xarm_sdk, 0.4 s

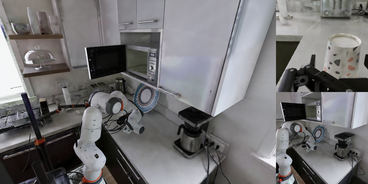R 437 365 87, -2 98 -19, 100 2 -1, 87. Camera -135 -655 897, 56 72 -40, 79 -62 0
arm.set_servo_cartesian([437.4, 364.6, 86.7, -177.5, -78.9, 88.6])
arm.set_gripper_position(850)

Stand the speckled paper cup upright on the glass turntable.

arm.set_servo_cartesian([447.0, 391.4, 74.0, -179.1, -77.8, 89.7])
